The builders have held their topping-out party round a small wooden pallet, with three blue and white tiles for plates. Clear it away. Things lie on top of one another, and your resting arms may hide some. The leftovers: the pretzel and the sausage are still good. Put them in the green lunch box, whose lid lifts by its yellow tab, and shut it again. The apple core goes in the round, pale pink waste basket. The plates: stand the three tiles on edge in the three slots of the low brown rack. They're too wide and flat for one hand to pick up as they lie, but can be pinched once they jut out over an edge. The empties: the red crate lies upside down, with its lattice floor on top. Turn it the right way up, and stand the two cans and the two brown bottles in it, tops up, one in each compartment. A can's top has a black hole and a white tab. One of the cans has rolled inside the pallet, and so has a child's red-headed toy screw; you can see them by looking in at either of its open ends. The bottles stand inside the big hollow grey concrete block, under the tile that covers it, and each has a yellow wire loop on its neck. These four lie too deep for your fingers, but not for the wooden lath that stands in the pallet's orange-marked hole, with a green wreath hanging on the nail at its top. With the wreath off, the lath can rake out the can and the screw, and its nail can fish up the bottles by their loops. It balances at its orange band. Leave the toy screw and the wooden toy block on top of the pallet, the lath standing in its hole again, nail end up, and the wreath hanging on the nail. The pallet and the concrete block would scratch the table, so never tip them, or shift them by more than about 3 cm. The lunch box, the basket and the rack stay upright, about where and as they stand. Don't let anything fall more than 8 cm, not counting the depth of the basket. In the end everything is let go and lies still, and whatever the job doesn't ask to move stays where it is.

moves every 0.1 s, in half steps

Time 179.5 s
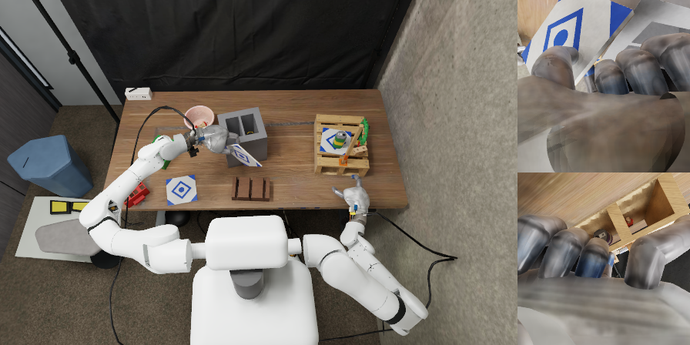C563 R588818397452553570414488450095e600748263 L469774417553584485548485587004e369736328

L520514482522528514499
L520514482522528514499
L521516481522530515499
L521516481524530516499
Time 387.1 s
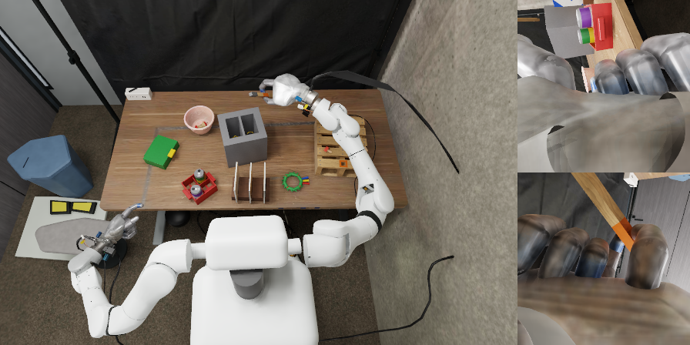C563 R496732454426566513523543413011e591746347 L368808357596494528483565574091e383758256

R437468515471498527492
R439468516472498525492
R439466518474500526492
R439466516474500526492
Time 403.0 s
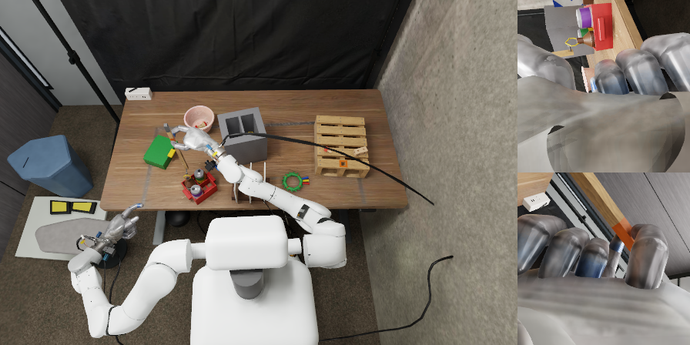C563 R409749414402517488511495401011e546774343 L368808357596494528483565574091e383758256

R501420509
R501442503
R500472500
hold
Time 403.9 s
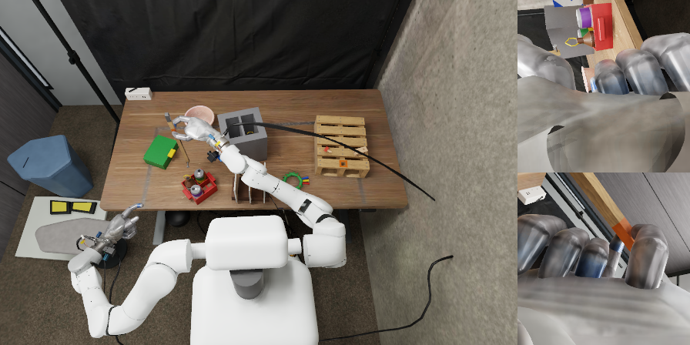C563 R414739418402517486513494401011e547771347 L368808357596494528483565574091e383758256

R539480536
R538480533502498501492
R546480534
R563476556
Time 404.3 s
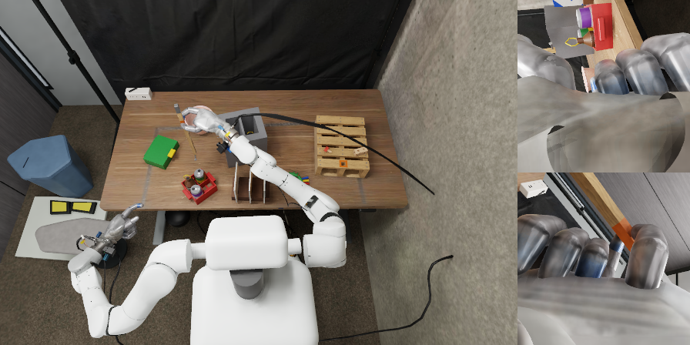C563 R423735425403516485515494401011e553769349 L368808357596494528483565574091e383758256

R541484537
R538484533502500501492
R547482539500496500492
R563476556
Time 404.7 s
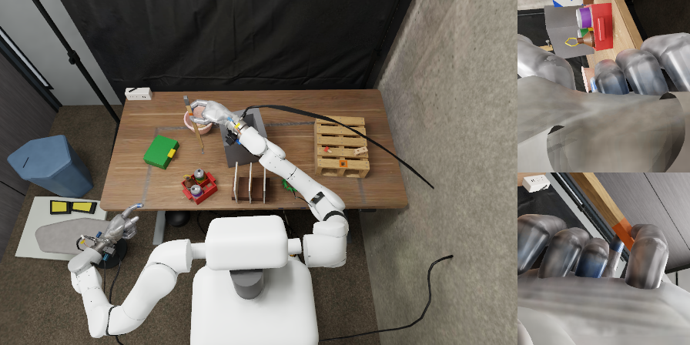C563 R431732431403516483516494402011e557766351 L368808357596494528483565574091e383758256

R542482539
R540482534500500500492
R547482537
R564476555502500501492
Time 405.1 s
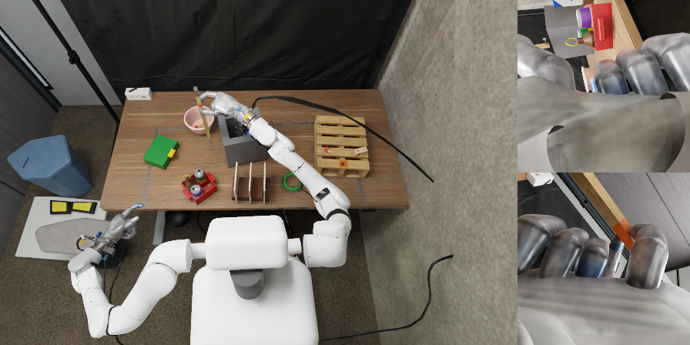C563 R439729438403516482518494402011e561763353 L368808357596494528483565574091e383758256

R541482537
R539484536
R547482539500498500492
R564476555
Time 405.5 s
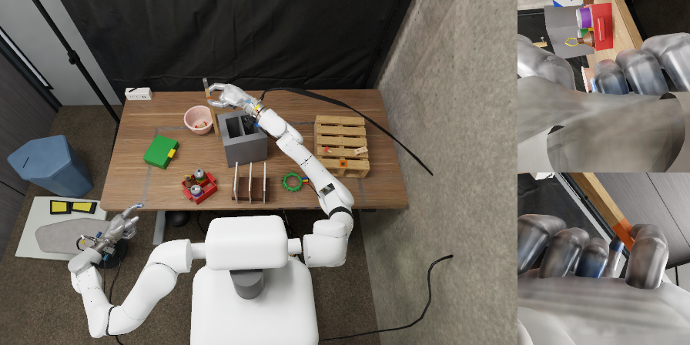C563 R448725445403516480519495402011e564760355 L368808357596494528483565574091e383758256

R545482538
R540482534501500498492
R546482536
R564474555500500500492
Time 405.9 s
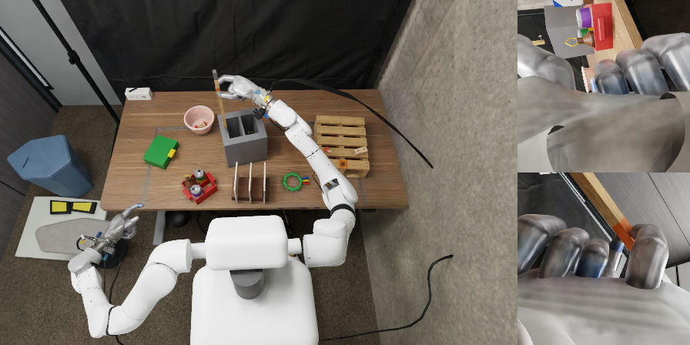C563 R456722451404516479521494402011e566756357 L368808357596494528483565574091e383758256

R543482537
R541482537
R549482538500498500492
R563474552
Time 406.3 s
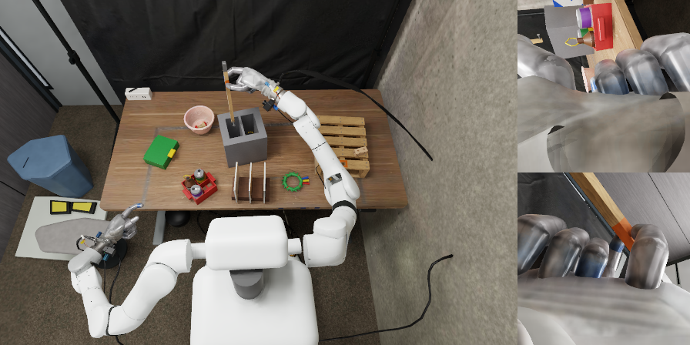C563 R464719458404516477522494403011e567752360 L368808357596494528483565574091e383758256

R543482537
R542484535500500500492
R549484538
R556480547500500500492
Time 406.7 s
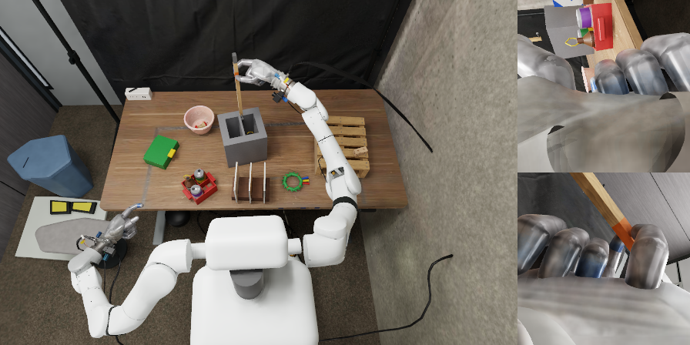C563 R473716465404517476523494403011e568747363 L368808357596494528483565574091e383758256

R544498535
R531516524
R518522514
R508522506
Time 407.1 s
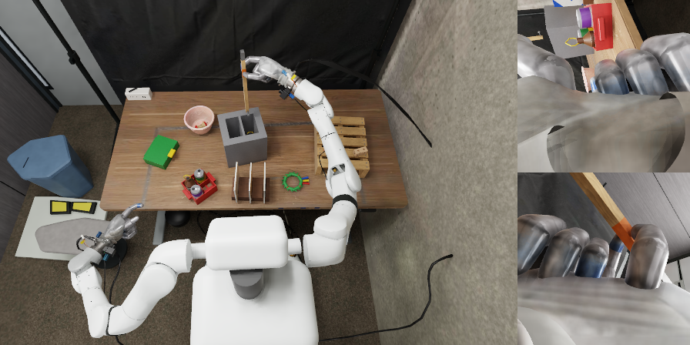C563 R478718469404516477523495403011e567745364 L368808357596494528483565574091e383758256

R502522501
R502524501
R502522501
R500520500
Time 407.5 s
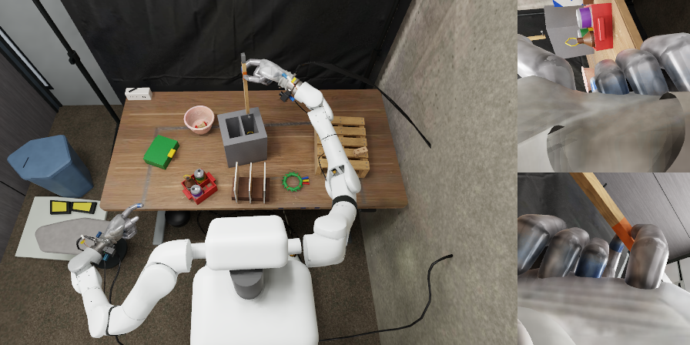C563 R479721469404516477523495403011e567747364 L368808357596494528483565574091e383758256

R500520500
R500520500
R500516500
R500510500
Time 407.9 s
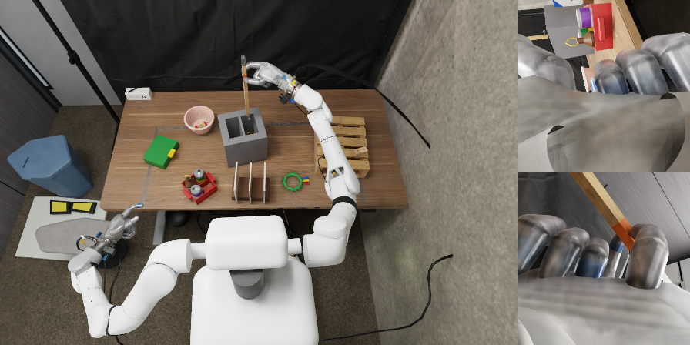C563 R479724469404516477523494403011e567748363 L368808357596494528483565574091e383758256

R499504502
hold
hold
hold
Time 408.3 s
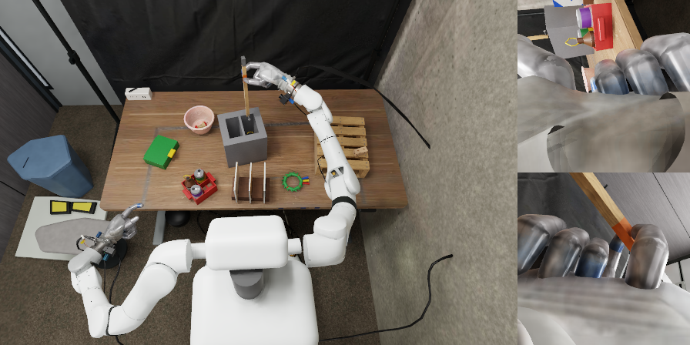C563 R479725469404516477523494403011e567748363 L368808357596494528483565574091e383758256

hold
R500530500
R497560501
R497556501
R498558504
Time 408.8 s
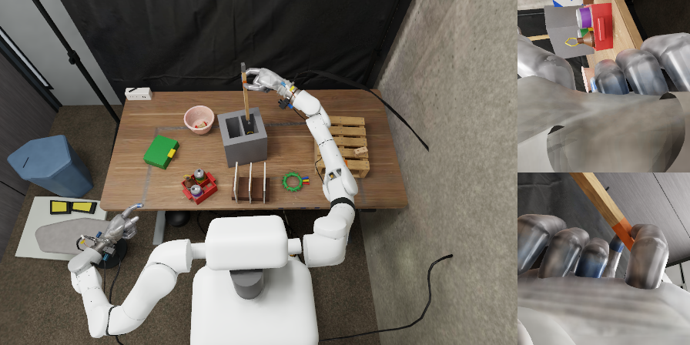C563 R478733469404516477523495403011e565750363 L368808357596494528483565574091e383758256

R500558504
R498570510
R498568516
R497558512
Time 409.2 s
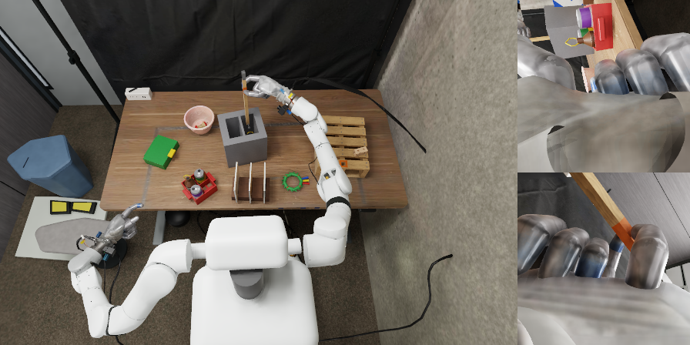C563 R478745471404516477523495403011e560751364 L368808357596494528483565574091e383758256

R501550507
R503544499
R502540494
R505522483
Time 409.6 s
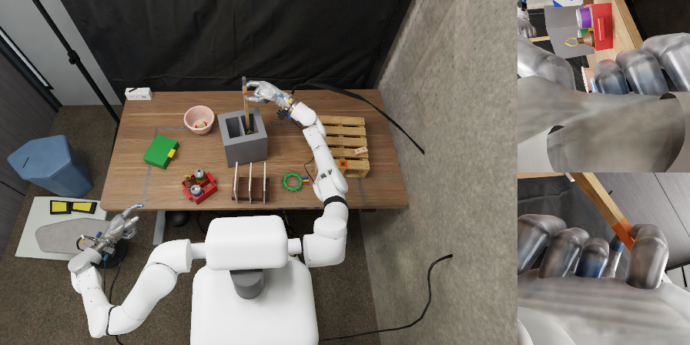C563 R478752470404516477523495403011e558751364 L368808357596494528483565574091e383758256

R508512475
R508500475
R508490480
R505480487
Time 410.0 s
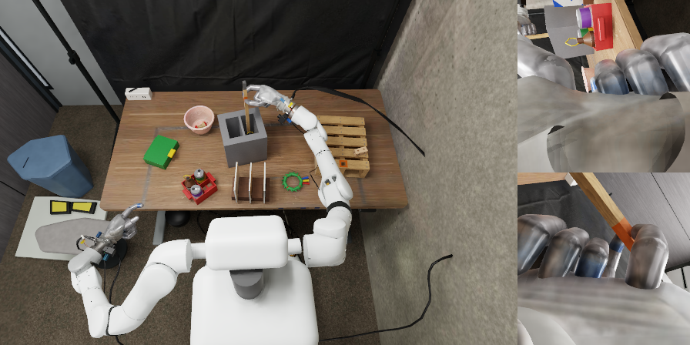C563 R478752466404517476523494403011e562755360 L368808357596494528483565574091e383758256

R506472496
R504464500
R504462500
R504440500
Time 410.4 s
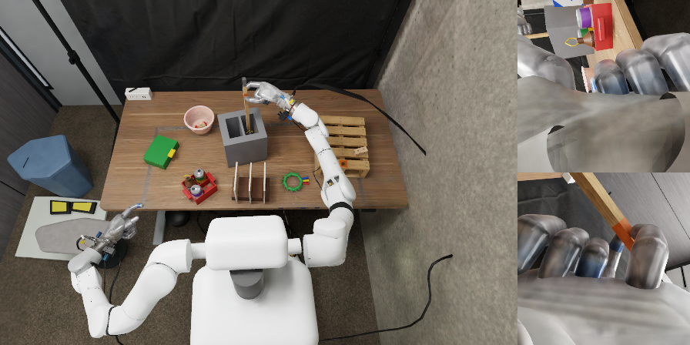C563 R479746466404517476523493403011e565755359 L368808357596494528483565574091e383758256

R504420500
R504406500
R504404500
R504408500
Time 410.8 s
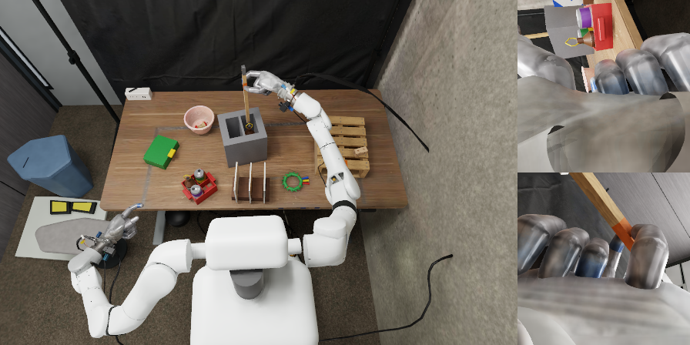C563 R479731466404516477523493403011e568751360 L368808357596494528483565574091e383758256

R504408500
R503408499
R503406499
R505408498
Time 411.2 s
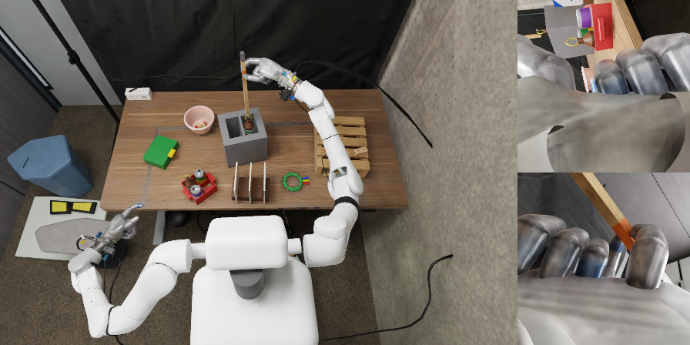C563 R478715466404516476523493403011e569746363 L368808357596494528483565574091e383758256

R505408498
R504414500
R503418499
R504426500
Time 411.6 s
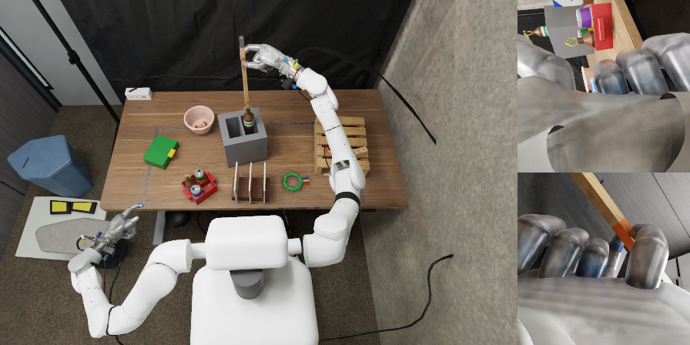C563 R479700466404517477522493403011e570740366 L368808357596494528483565574091e383758256

R503430497
R503456497
R502478496
R501496498
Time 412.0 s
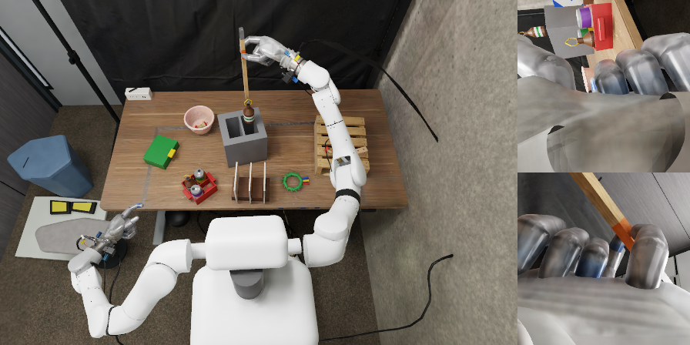C563 R479693466404517477522494403011e570737368 L368808357596494528483565574091e383758256

hold
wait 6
R483490478
R464482457499502502492
R455474442
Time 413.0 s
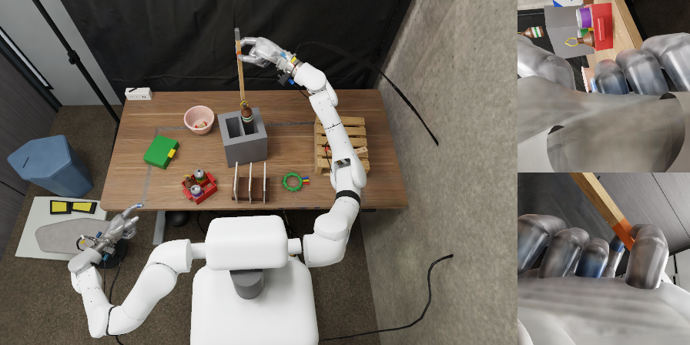C563 R474690461404515477522494403011e570738367 L368808357596494528483565574091e383758256

R469484459
R471484460501502498492
R466482456
R455476442503502499492
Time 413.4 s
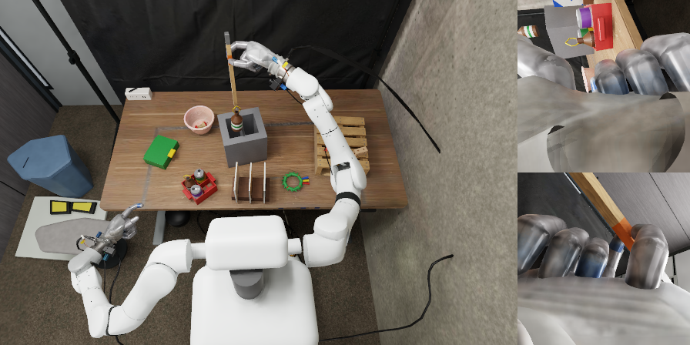C563 R468687452404516479520493402011e570740366 L368808357596494528483565574091e383758256

R470484462
R467492458502502501492
R461498453
R456496445500502500492
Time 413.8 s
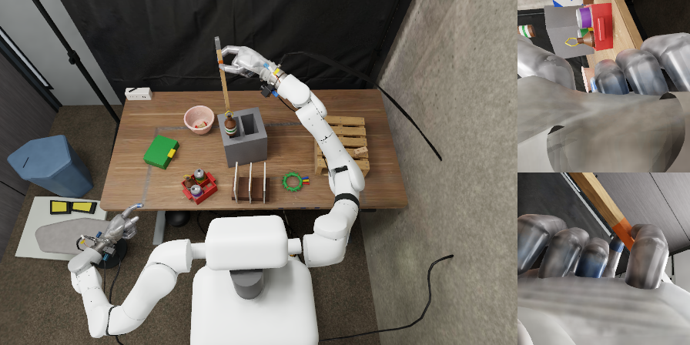C563 R461685444403515481518494402011e569743365 L368808357596494528483565574091e383758256

R456506445
R452516443501502498492
R459520453
R461526453500502500492
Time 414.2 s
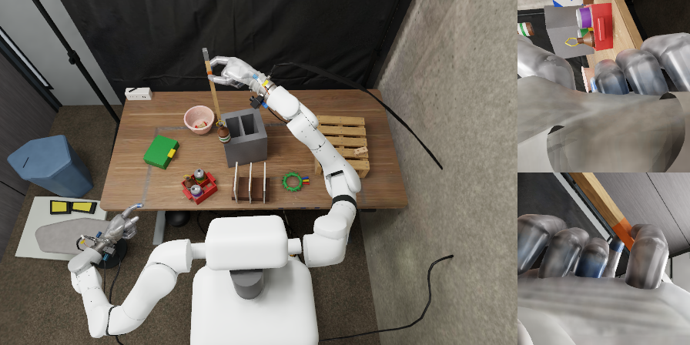C563 R453687434403516483516494402011e567746364 L368808357596494528483565574091e383758256

R460532455
R462534456
R465538459501500498492
R465544459501504498492
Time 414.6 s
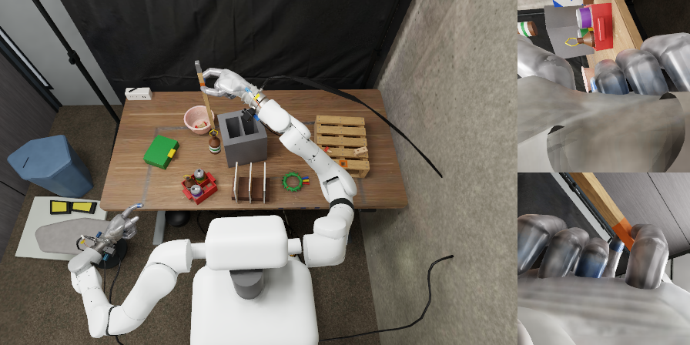C563 R446693426402516485514494401011e564751362 L368808357596494528483565574091e383758256

R466544458
R466546458
R466550462500502500492
R466550462
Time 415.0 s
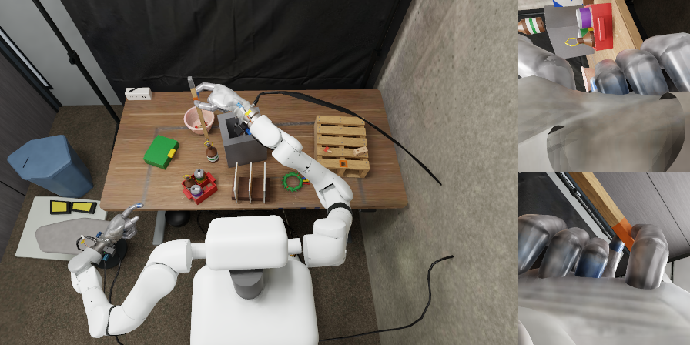C563 R440702419402516486513494401011e562757358 L368808357596494528483565574091e383758256

R466552458500500500492
R466552458500502500492
R464550457
R467554460498500499492
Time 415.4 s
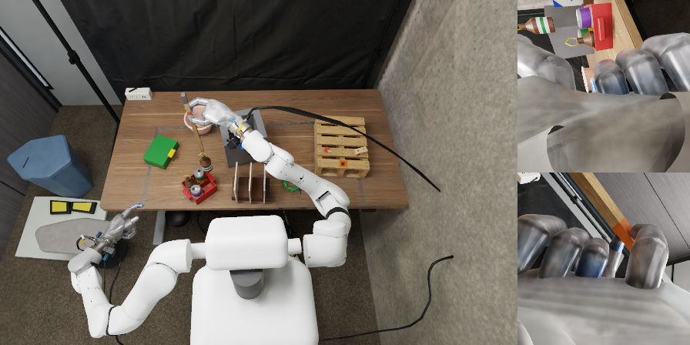C563 R435710412402515487512494401011e560762354 L368808357596494528483565574091e383758256

R469556465
R474548470
R482544480500500500492
R491538490
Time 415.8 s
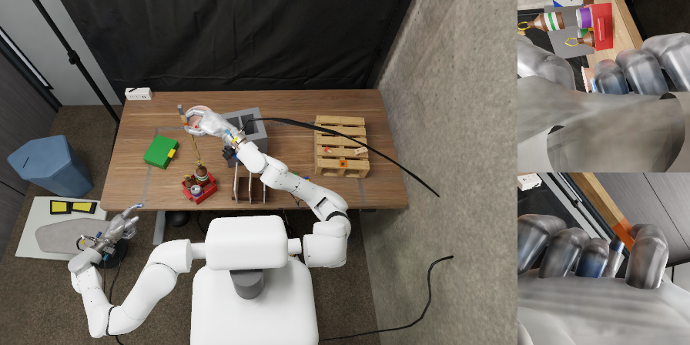C563 R430719407402515488511494401011e559767349 L368808357596494528483565574091e383758256

R493544491
R497532497
R498524499
R499522502
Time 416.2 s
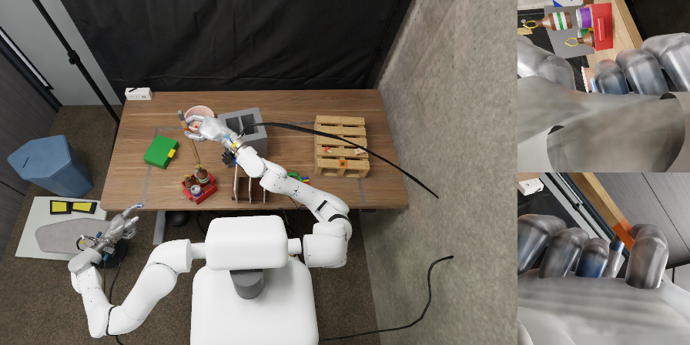C563 R430724406402515488512494401011e561769347 L368808357596494528483565574091e383758256

R499524502
R499524502
R499520502
R499520502
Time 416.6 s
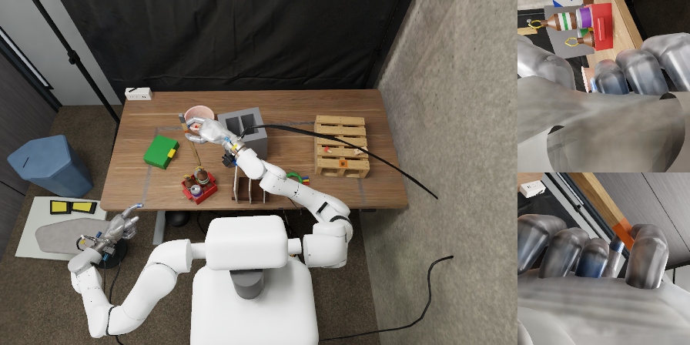C563 R429727406402515488511494401011e561770345 L368808357596494528483565574091e383758256

R499520502
R499514502
R501508503
R502504501
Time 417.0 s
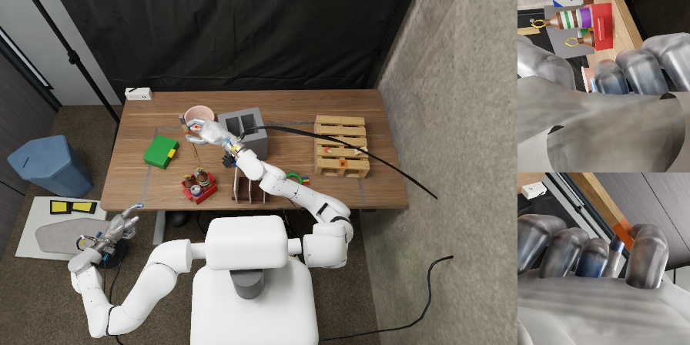C563 R429729406402515488511493401011e562770344 L368808357596494528483565574091e383758256

R502504501
hold
hold
hold
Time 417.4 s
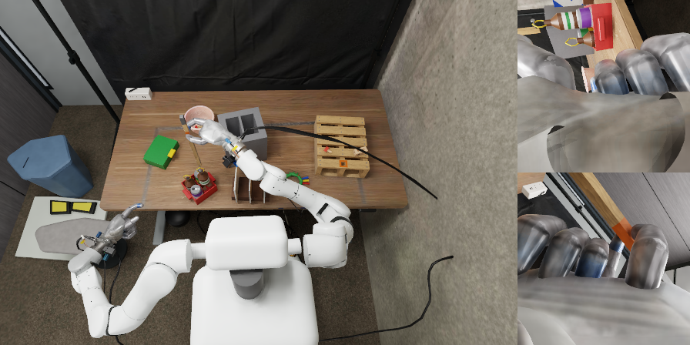C563 R430729406402515488511494401011e562770344 L368808357596494528483565574091e383758256

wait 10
R500518500
R500536500
R500550500
R502550501
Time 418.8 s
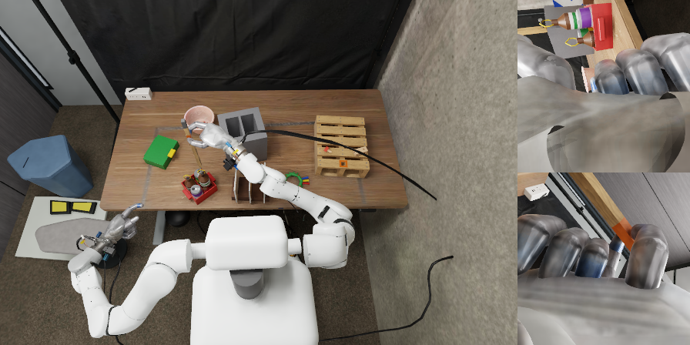C563 R430735406402515488511494401011e564772341 L368808357596494528483565574091e383758256

R511530500
R520516499
R518508499
R512510498
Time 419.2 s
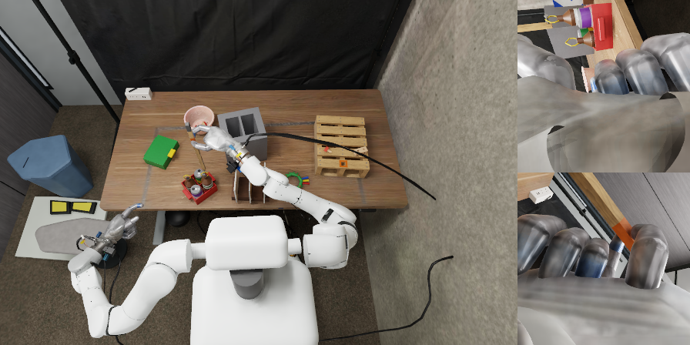C563 R432739406402515488511494401011e567772339 L368808357596494528483565574091e383758256

R504520500
R501528503
R497536503
R495540502
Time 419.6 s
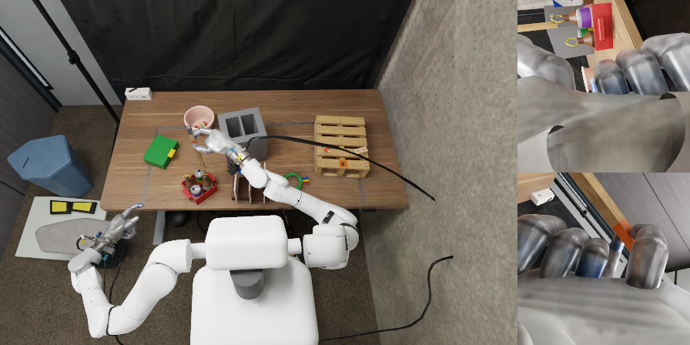C563 R432744406402515488511494401011e568773337 L368808357596494528483565574091e383758256

R496542500
R497542501
R497538501
R495534502
